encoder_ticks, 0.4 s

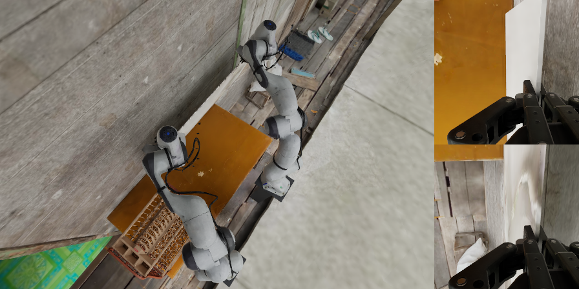R joints -29 15 -10 -67 15 99 50, 585 -709 531, 35 -1 -94, 94 0 35, 7. L joints -40 6 10 -81 9 105 58, 588 30 521, 33 0 -94, 94 0 33, 6. Camera 119 186 1576, 22 -30 -93, -80 -60 0
1716,2223,1932,1283,2221,3178,2622,7,1593,2121,2161,1129,2151,3238,2709,6

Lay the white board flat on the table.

1717,2232,1933,1285,2222,3172,2620,0,1595,2122,2158,1131,2151,3236,2708,47
